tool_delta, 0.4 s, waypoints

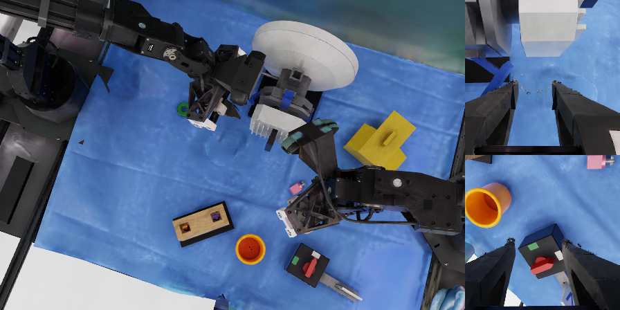R 130 721 57, -24 97 -3, 85 23 47, 35. L 15 755 248, 50 83 -23, -40 -1 -92, 25. Camera 911, 0 98 20, 100 0 0

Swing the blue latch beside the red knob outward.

R536560461529532443501 L491496486504504498501
